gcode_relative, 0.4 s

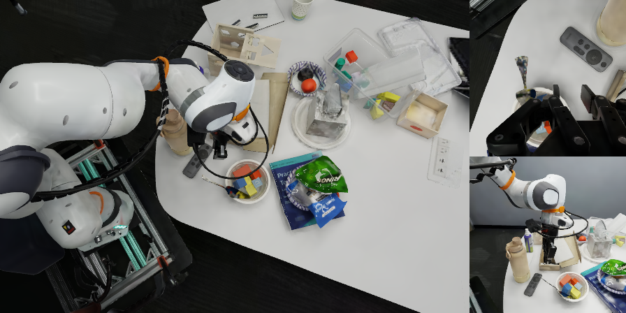R 385 -48 182, -29 -10 -95, 45 86 -23, 34. Camera 280 -306 1076, 15 23 -96, 84 -55 0

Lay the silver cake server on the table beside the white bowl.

G91 G1 X-20.2 Y-19.3 Z-6.2 A-2.7 B9.0 C0.7 S35.0
